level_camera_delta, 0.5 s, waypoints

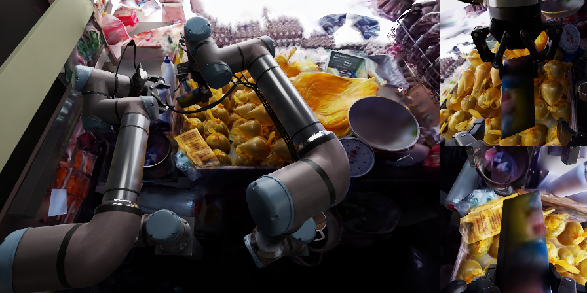R -87 636 643, -5 98 19, -22 -20 96, 63. L -207 618 608, 70 62 34, 23 26 -94, 87. Camera 1177, -2 85 52, 100 3 0

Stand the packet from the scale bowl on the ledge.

R498501501500500500460 L551545527492504502501
